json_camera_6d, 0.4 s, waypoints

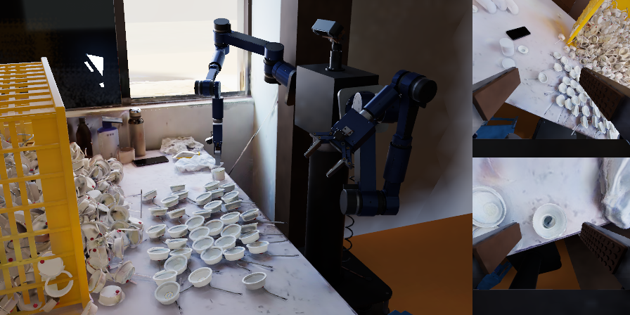R -79 18 2172, 0 94 34, 0 -34 94, 74. L 215 23 1325, -72 70 -2, -61 -61 50, 75. Camera 845, 0 -94 -34
{"right": {"position": [-0.079, 0.018, 2.172], "rotation": [-1.000, -0.003, -0.005, -0.004, -0.339, 0.941], "gripper": 0.074}, "left": {"position": [0.215, 0.023, 1.325], "rotation": [-0.341, -0.368, -0.865, -0.610, -0.614, 0.501], "gripper": 0.075}}

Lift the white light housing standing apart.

{"right": {"position": [-0.080, 0.018, 2.172], "rotation": [-1.000, -0.003, -0.006, -0.004, -0.339, 0.941], "gripper": 0.075}, "left": {"position": [0.213, 0.031, 1.271], "rotation": [-0.449, -0.408, -0.795, -0.633, -0.483, 0.605], "gripper": 0.075}}
